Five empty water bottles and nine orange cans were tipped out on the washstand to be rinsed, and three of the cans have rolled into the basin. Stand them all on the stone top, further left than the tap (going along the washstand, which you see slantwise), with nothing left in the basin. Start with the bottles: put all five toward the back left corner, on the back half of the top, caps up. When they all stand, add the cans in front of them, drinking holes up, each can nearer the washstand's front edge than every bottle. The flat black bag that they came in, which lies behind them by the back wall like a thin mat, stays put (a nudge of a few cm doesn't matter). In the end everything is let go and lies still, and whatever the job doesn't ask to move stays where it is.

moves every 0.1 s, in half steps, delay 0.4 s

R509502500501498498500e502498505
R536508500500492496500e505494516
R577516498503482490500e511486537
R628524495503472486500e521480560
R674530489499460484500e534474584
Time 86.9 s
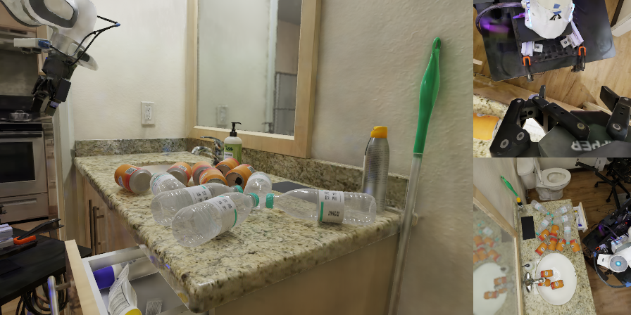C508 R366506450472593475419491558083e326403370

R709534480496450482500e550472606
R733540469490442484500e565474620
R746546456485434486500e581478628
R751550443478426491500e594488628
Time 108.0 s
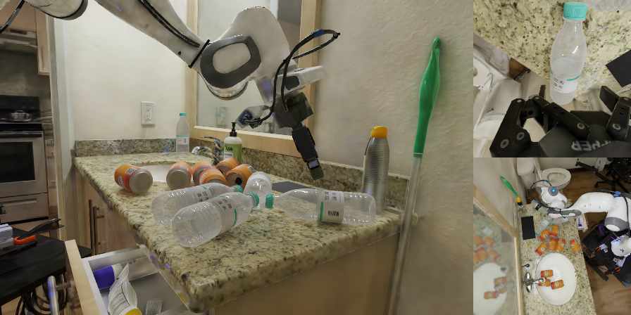C508 R544531395541591493519499598083e405437400

hold
hold
hold
hold
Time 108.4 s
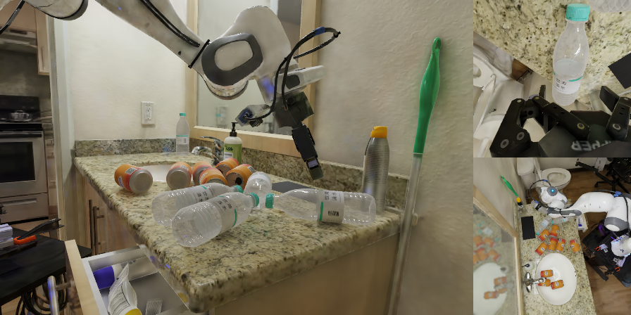C508 R544531394540591492520501598083e406437400

hold
R500526504
R500554504502500501500
R504578504
R512590504
R521578504
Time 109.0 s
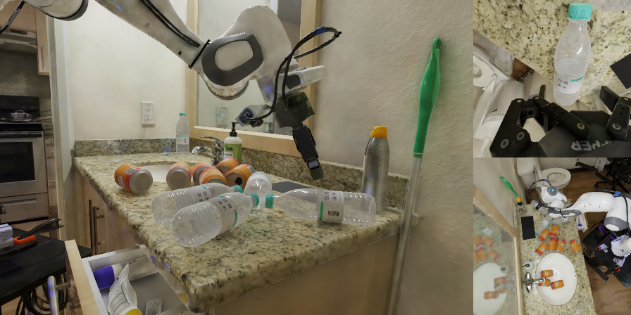C508 R544532393540591491520501598083e406438400

R523562503501502494500
R523538503502502492500
R521522502502502492500
R518508500501500494500
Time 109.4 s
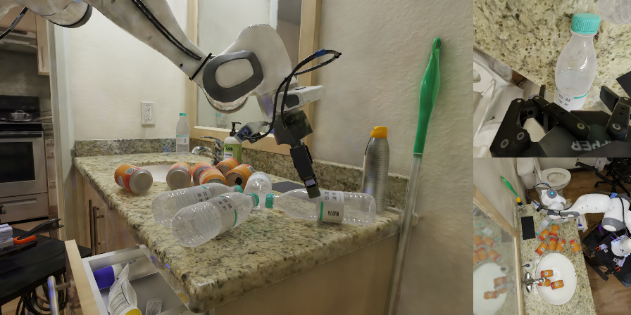C508 R543542393537593491520502598083e408442400

R513500500
R512496499
R507496499
R507498499502500496460
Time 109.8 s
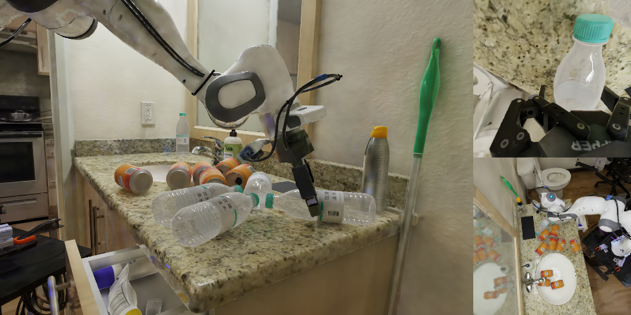C508 R544549393537592491520501598083e411447400

R504500500502500496460
R504500500502500496460
R504502502502500496460
R501502503501500498460
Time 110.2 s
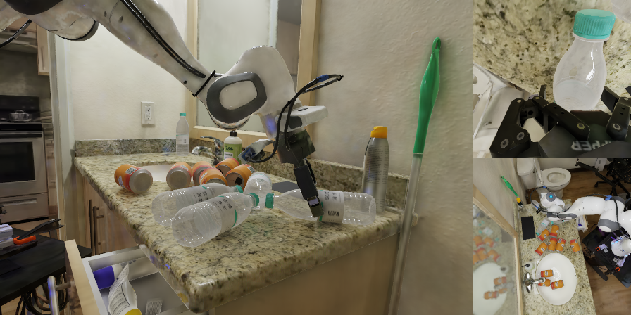C508 R545550393538592491520501598083e411448400

R501502503503500499460
R498502504502500501460
R498500504502500501460
R499488502
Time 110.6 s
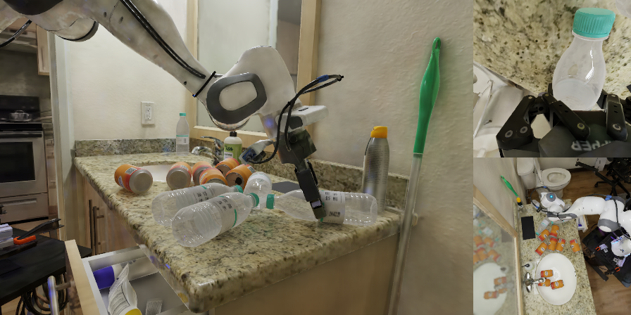C508 R546549393539591491520501598062e411448400

R499476502
R497450501
R496428500
R493412501
